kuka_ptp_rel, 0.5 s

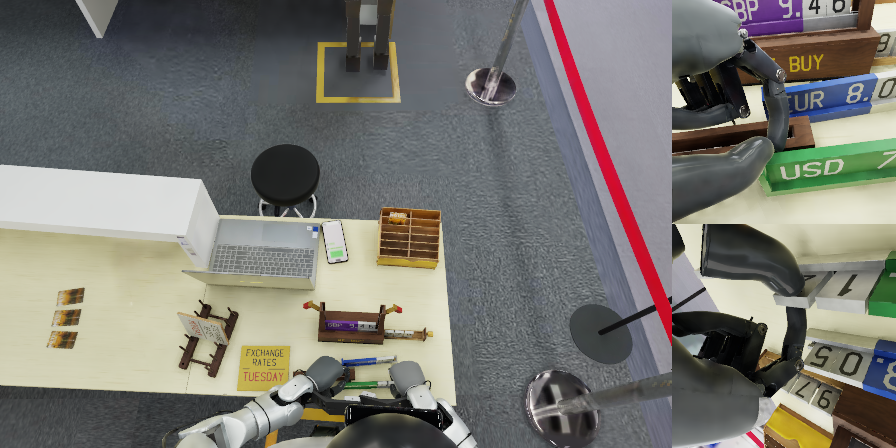R joints -2 -15 40 -92 71 28 23, 278 -111 35, 7 9 -99, 100 0 7, 6, tips 64 101 103, 63 113 139, 46 91 76, 21 106 83, 1 113 79. L joints -21 10 -68 -62 -39 13 4, 266 25 45, -8 -45 -89, -94 34 -9, 0, tips 58 -117 75, 55 -127 120, 32 -104 59, 13 -114 66, -8 -116 61. Camera 71 36 1385, 47 3 -88, 6 -100 0

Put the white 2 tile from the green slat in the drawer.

R: PTP_REL {A1 0.69, A2 -3.57, A3 -1.86, A4 -1.59, A5 -1.50, A6 -0.60, A7 -2.08}
R: GRIP(0.0)
L: PTP_REL {A1 -0.02, A2 -0.11, A3 -0.04, A4 0.01, A5 -0.03, A6 -0.02, A7 0.10}
